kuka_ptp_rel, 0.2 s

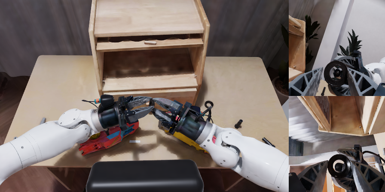R joints -74 -23 36 -115 149 16 28, 381 -45 259, 53 83 18, -9 26 -96, 37. L joints 47 -40 -12 -93 -83 -22 -47, 386 -27 259, 15 -95 26, -95 -7 30, 37. Camera -4 2 853, 58 -2 -81, -2 -100 1

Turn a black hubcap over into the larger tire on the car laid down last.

R: PTP_REL {A1 0.01, A2 -0.03, A3 0.01, A4 0.02, A5 -0.01, A6 0.06, A7 -0.01}
R: GRIP(0.0)
L: PTP_REL {A1 0.07, A2 0.17, A3 0.03, A4 -0.18, A5 0.00, A6 -0.13, A7 0.27}
L: GRIP(0.0)
